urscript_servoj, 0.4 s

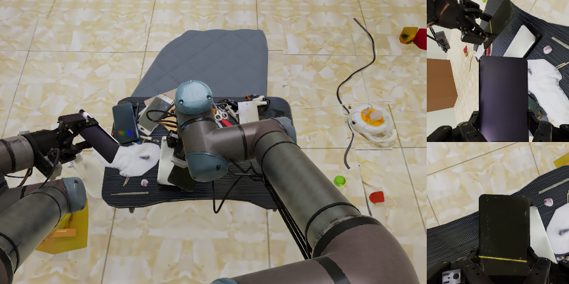R joints 105 -83 119 -128 -88 35, 427 29 105, 3 4 -100, 34 94 4, 73. L joints 104 -87 141 -183 -133 -48, 448 295 189, 61 -55 -57, -43 38 -82, 71. Camera 31 -25 967, 46 0 -89, 4 -100 2
servoj([1.8301, -1.4411, 2.0714, -2.2267, -1.5354, 0.6169]) # right
rq_move(41) # right
servoj([1.8168, -1.5122, 2.4666, -3.1853, -2.3251, -0.8444]) # left
rq_move(49) # left

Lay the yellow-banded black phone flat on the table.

servoj([1.8084, -1.4377, 2.1051, -2.2622, -1.5448, 0.7855]) # right
rq_move(158) # right
rq_move(164) # left
